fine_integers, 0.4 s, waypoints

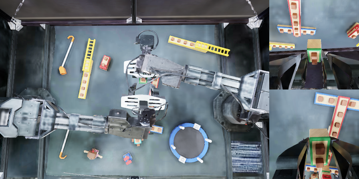R 151 -36 151, 13 2 -99, -4 -100 -3, 30. L 89 -34 181, 61 -3 -79, 7 100 2, 49. Camera 0 -7 853, 11 1 -99, 0 -100 -1
15089,-3648,15130,-31095,610,-2039,3046,8912,-3415,18113,995,24813,-40,4885

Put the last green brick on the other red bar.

17335,-4977,12423,-29758,6998,204,0,9010,-3399,18323,1014,24835,-73,5008
